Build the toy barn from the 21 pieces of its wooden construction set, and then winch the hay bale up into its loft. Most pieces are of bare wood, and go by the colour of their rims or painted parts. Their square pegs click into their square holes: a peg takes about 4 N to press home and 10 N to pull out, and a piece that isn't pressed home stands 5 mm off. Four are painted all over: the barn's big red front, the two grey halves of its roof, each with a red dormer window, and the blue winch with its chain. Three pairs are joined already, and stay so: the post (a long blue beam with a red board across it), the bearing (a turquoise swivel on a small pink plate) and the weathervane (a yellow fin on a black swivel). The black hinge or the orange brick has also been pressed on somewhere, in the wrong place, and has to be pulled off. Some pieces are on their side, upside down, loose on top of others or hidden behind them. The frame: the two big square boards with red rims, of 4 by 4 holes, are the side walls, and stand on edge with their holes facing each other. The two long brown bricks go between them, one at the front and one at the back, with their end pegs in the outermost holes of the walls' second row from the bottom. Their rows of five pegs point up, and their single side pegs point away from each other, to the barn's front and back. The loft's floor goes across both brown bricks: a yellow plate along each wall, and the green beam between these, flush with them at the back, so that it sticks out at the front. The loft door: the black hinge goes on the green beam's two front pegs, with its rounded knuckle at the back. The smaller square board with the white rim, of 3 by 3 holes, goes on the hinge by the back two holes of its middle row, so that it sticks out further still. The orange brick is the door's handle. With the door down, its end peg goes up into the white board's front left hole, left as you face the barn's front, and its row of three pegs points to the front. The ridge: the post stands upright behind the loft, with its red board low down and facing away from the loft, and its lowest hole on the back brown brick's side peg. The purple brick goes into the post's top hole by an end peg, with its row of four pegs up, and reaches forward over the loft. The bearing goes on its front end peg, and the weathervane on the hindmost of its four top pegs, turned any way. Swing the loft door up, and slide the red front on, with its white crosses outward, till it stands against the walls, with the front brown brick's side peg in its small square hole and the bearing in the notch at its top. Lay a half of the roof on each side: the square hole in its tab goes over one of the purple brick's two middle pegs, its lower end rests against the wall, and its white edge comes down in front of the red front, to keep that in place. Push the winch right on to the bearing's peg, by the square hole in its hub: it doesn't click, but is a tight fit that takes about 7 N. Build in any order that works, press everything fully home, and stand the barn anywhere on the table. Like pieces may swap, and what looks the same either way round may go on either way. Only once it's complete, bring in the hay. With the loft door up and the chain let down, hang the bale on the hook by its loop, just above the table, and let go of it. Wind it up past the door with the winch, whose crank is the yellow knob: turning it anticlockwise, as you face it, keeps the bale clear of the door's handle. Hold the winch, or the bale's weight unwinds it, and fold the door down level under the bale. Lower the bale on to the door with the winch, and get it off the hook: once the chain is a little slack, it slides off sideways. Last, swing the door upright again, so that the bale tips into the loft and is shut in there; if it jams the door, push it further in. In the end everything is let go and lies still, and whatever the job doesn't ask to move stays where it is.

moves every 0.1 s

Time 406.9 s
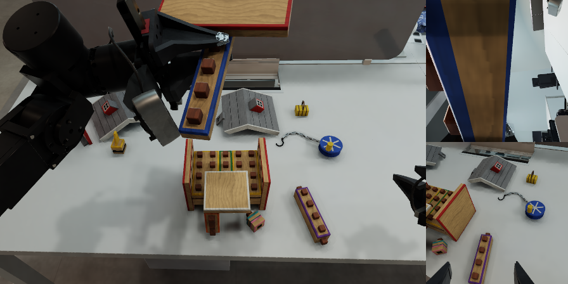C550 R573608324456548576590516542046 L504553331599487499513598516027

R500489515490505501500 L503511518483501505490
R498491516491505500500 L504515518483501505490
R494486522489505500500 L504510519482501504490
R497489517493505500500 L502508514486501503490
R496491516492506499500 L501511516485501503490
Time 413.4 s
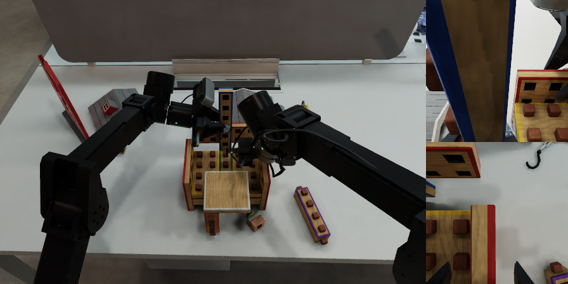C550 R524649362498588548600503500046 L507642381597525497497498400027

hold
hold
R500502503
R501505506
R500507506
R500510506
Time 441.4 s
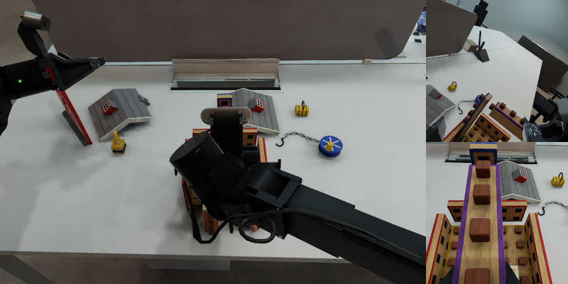C550 R502618344499552585600501500031 L450585369594496534527447420059

L514515526502505498500
L515518523502505498500
L516520521503505498500
L517521520503505498500
L518522517502505497500
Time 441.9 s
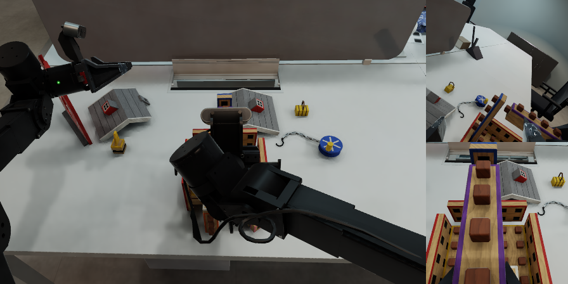C550 R502618344499552585600501500031 L457597381596492525518447417059

L519523514502505497500
L519523512503505498500
L521522508504505498500
L523523506505505498500
L524523504506504498500
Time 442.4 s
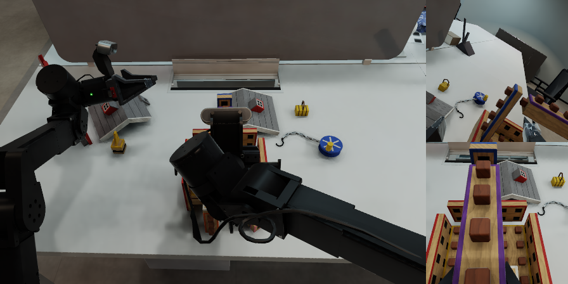C550 R502618344499552585600501500031 L467611385598489516508450414059

L527519501510503498500
L531513499514503497500
L530508499514502497500
L530507496515501496500
L532506494517500495500
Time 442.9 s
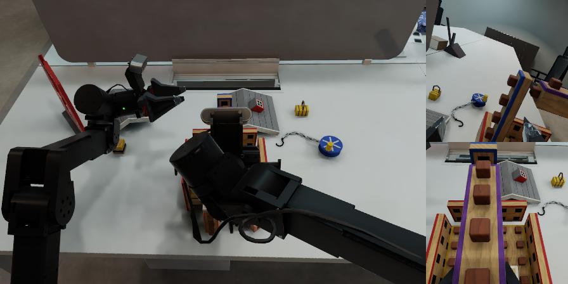C550 R502618344499552585600501500031 L482619383599484506500466406059

L525503495515499495500
L524502494514499495500
L524501493514499494500
L522503493513499494500
L515501495509499496500
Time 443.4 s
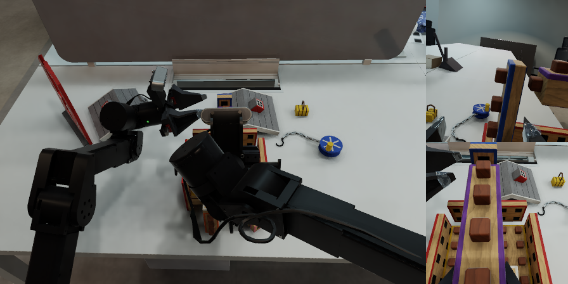C550 R502618344500552585600501500031 L494624379598478500497486401059

L512498496507499496500
L511497496507499496500
L509499497506498496500
L507499498505498496500
L506498498504498496500
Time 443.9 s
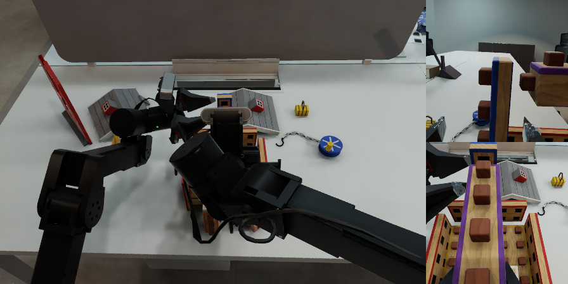C550 R502618344500552585600501500031 L498625377597475497496495400059

L507499498503499497500
L507498498503499497500
L506499498503499496500
L504498500503499497500
L502496501501498497500
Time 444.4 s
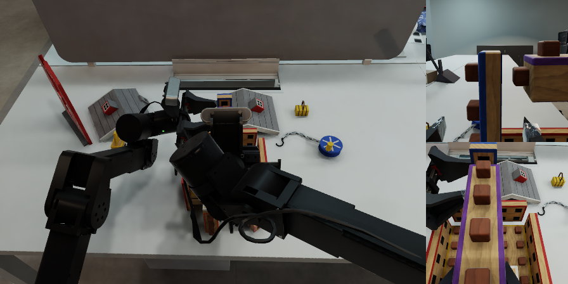C550 R502618344500552585600501500031 L501626375596474495495499400059

L500495501
L500495502
L500494501
L500493501
L500495501
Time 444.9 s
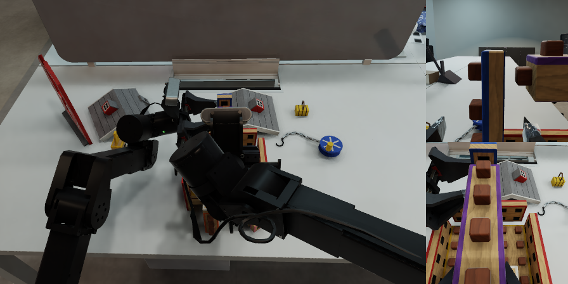C550 R502618344500552585600501500031 L501626376596472497496499400059

L500496500
L500497500
L500497500
hold
hold
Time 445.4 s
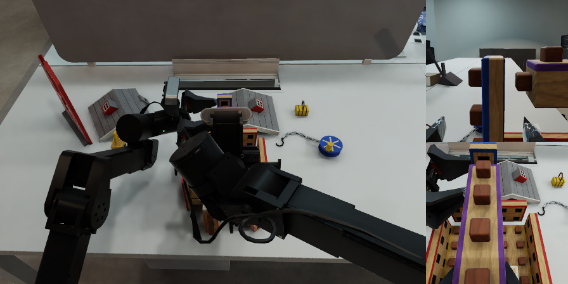C550 R502618344500552585600501500031 L501625376596472497497499400059

hold
L505499500
L510497499
L512497499
L510498500500501501500
L508500501
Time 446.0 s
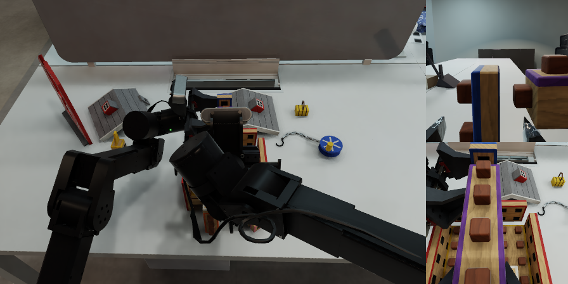C550 R502618344500552585600501500031 L505623375596472496496500400059

L507500500
L507501500
L507499501
L505499501
L502500500
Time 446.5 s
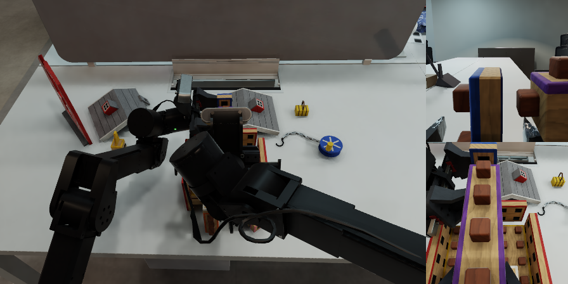C550 R502618344500552585600501500031 L508624375596472496496500400059

hold
hold
L500499500500500500460
L500499500500500500460
L500500500500500500460
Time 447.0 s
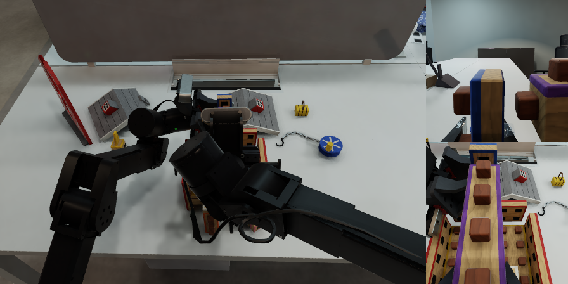C550 R502618344500552585600501500031 L508623375596472496496500400026

L500501500500500500474
L500500500500500500474
L500500500500500500474
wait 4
R499500502501499500490
R498500504502498501490
R498501503
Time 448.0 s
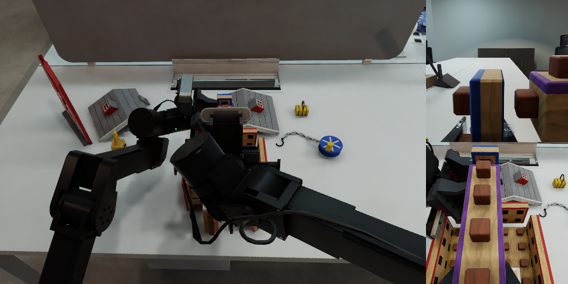C550 R502618345498551586600502501031 L508623375596472496496500400026

R498501502
R498501501
R498501500
R498502500
R499502501
R499501500
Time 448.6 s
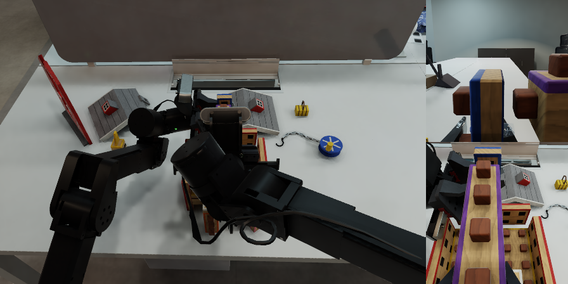C550 R501618345497550586600503501031 L508623375596472496496500400026

R499501500
hold
hold
R501502500
R502502499500501499490
R501501499
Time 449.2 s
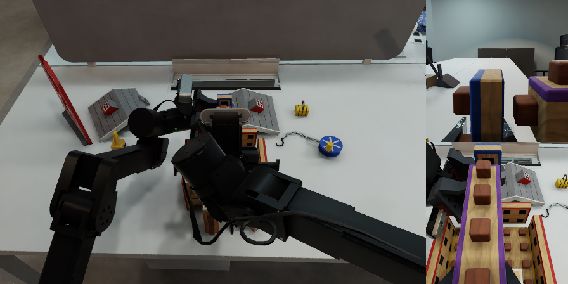C550 R501618345497551586600502502031 L508623375596472496496500400026

hold
R502500501
R502500501
R502500500
hold
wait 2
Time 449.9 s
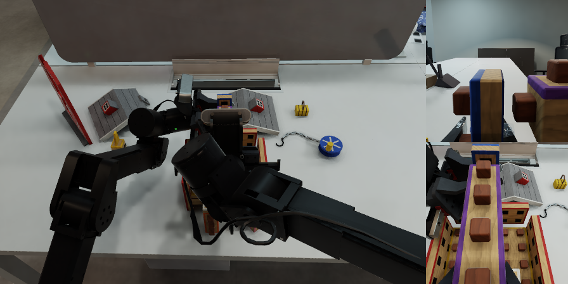C550 R502618345498550586600502501031 L508623375596472496496500400026

hold
hold
R499498503
R499497505501501501490
R499498503
hold
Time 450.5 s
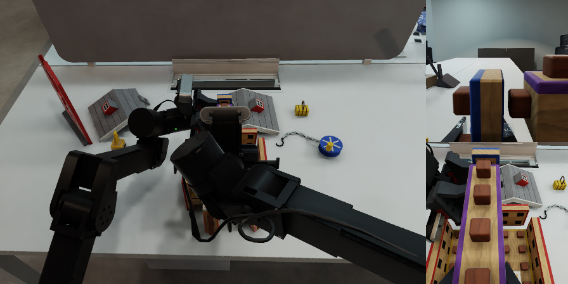C550 R502618346499550587600502500031 L508623375596472496496500400026

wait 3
R500500502
R501501503
R500501504
R500502504
R499502504
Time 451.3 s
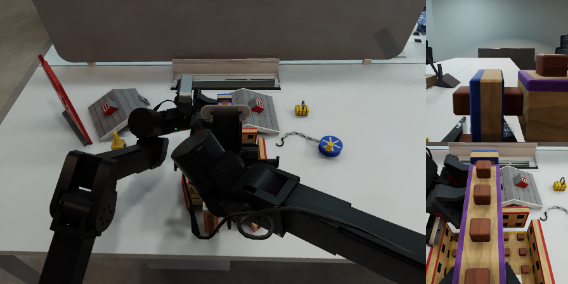C550 R502618347499549587600502500031 L508623375596472496496499400026

R500500505 L500500499
R500500503
hold
hold
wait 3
R501498503501501501490 L502500494504502502490
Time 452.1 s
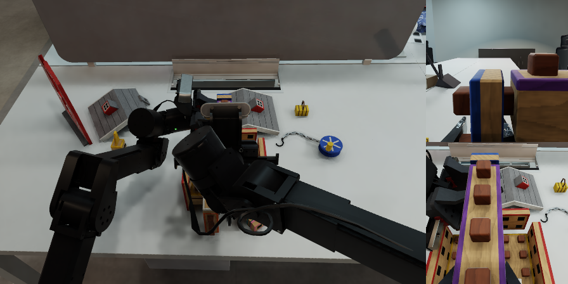C550 R502618348499549587600502500031 L508623375596472496496499400026

R501495506502502501490 L503500490507504502490
R502494507503502502490 L503500487508505503490
R503494507503502502490 L503500488509504502490
R503492508504503502490 L504501485510505503490
R504491509505503503490 L505501482512506503490
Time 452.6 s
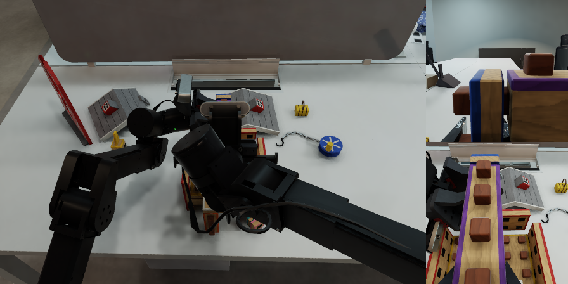C550 R501618348499549587600502500031 L508623375596472496496500400027

R505490511505504503490 L505501480514507504490
R505488512506505504490 L506501477516507504490
R505488511506505504490 L506502477515507504490
R506488511506505504490 L507502477515508504490
R506488511506505504490 L507501478514508505490
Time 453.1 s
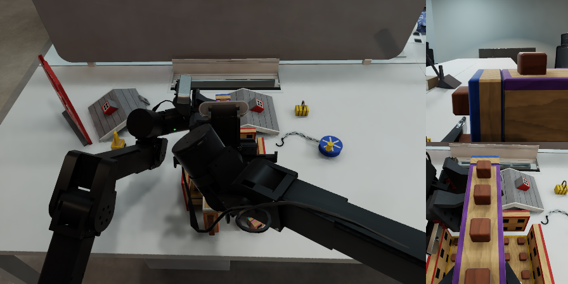C550 R501618349498549587600501501031 L507623375596472496496502400027

R506488511506505504490 L507501477514508505490
R506488511506505504490 L507502477514508505490
R506488511506505504490 L507502478514508505490
R506488511506505505490 L507502477514508505490
R506488511506505505490 L507502477514508505490
R506488511506505504490 L507502477514508505490
R506488511506505504490 L507502477514508505490
R506488511506505505490 L507501478514508505490
R507488511506506504490 L509502475514509505490
R507489512506506504490 L510503472514511506490
R508489513506506503490 L511502470514511506490
R508489512506506503490 L511503471514511506490
R508489512506506503490 L511503471514511506490
R508489512506506503490 L511503471514511506490
R508489512506506504490 L511503471514511506490
R508489512506506503490 L511503471514511506490
R508489512506506503490 L511503471514511506490
R508489512506506504490 L511503471514511506490
R508489512506506503490 L511503471514511506490
R508489512506506503490 L511503471514511506490
R508489512506506504490 L511503471514511506490
R505494507503504502490 L509502477510509505490
R503497502501502501490 L507502483507507504490
R501500499499500501490 L506502487505506503490
R501501499 L506502488505506503490
L504501491503504503490
L503501494502503502490
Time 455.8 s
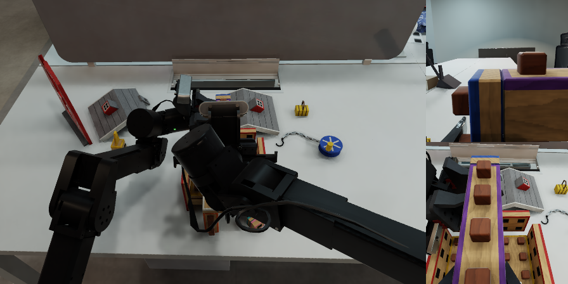C550 R501618349499549587600501501031 L507623375596472496496502400027

L502501497500502501490
L501501499499501501490
L501500502498500500490
L500501504497500500490
L500500503
L500500503
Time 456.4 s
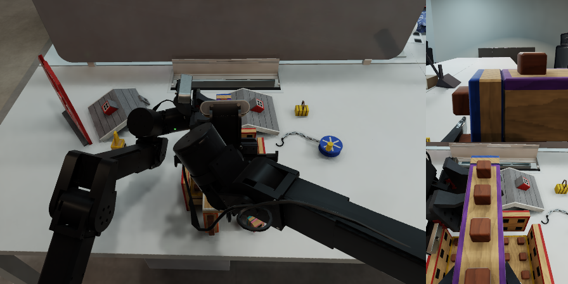C550 R502618349498550587600502501031 L508623375596472496496501400027

L500500502
L500500502
L500500502
L500500502
L500500502
L500500502
L500500502
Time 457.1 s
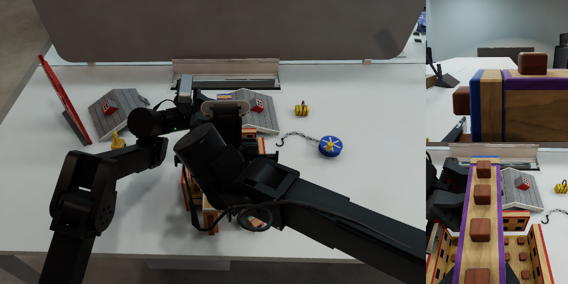C550 R502618349498550587600502501031 L508623375596473495495500400027

hold
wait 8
R500500499499500500531
R499501499499500500531
R498496491499499500525
R497489485500498500506 L500500498
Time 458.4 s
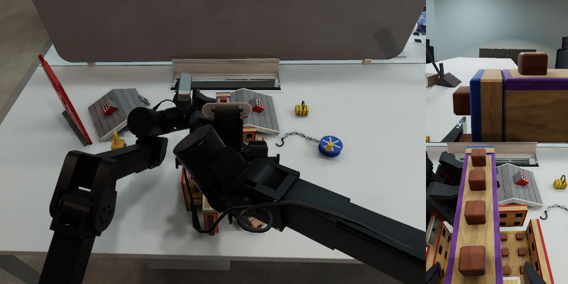C550 R502618347498551586600503500061 L507623376596472497496497400027

R499483476 L500500498
R502481472 L500500497
R515490474498496499500 L500500497
R526500479496493499500 L500500498
R521503488497494499500
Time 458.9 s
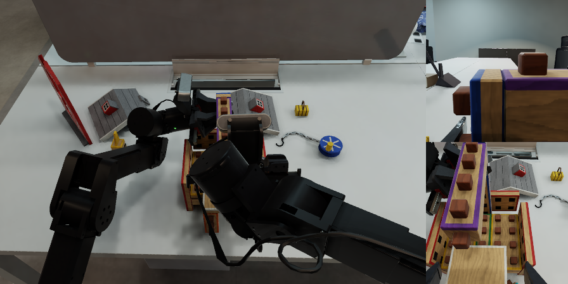C550 R508614335494554584600504505061 L508623376596472497496498400027

R517508489498491499500
R520514487497488499500
R519510489498489500500
R517511488499488500500
R517516485500487500500
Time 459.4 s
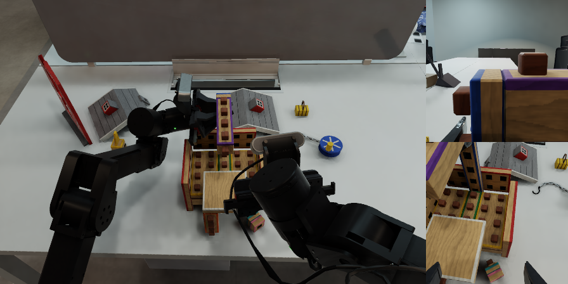C550 R520621328482559579598505519061 L508623376596472496496498400027

R518518483500486500500
R515518483501486501500
R513519481502485501500
R512520480503485500500
R505510489503490500500
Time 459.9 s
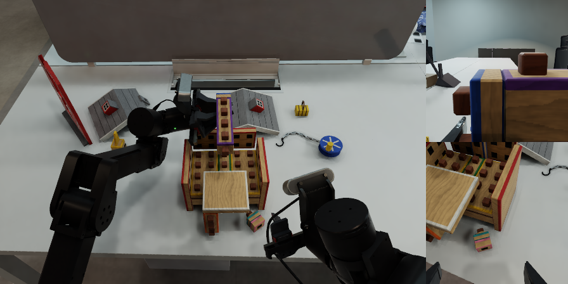C550 R529632318467559574593506536061 L508623376596472496496498400027

R502511490504490500500
R505518486505488501500
R507524481505486500500
R496525493505487501500
R487527507505490501500
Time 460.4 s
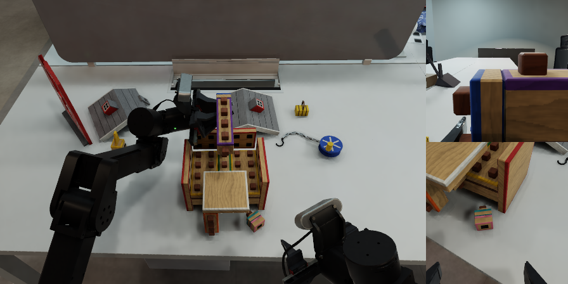C550 R532645312457557570587505549061 L508623376596472496496499400027

R484524512506491501500
R485521515506493501500
R485520515506495502500
R486517514505496502500
R488511512505496502500
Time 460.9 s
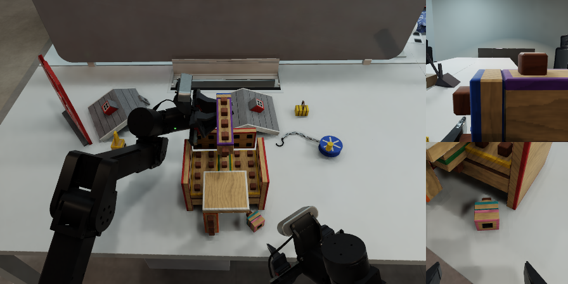C550 R528660318453555569584503554061 L508623376596472496496499400027

R489508511505496502500
R491507509504497501500
R492505507503497501500
R493503506503497501500
R494503505503497500500
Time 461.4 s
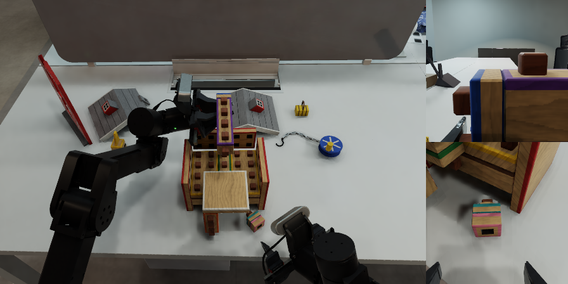C550 R526665321451553569583503556061 L508623376596472496496499400027

R494503504503497500500
R494503504503498500500
R494503504502498501500
R496501504502498501500
R496499502502498500500
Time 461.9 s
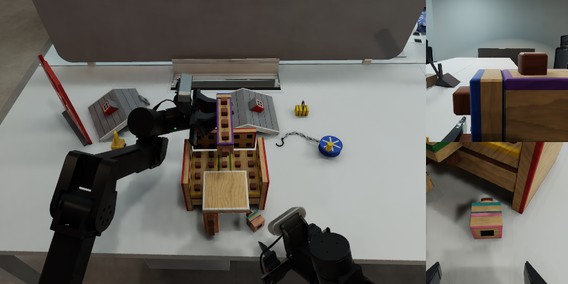C550 R525667322451553569583503556061 L508623376596472496496499400027

R496497501502498500500
R497498501
R498498502
R497498502
R497498501
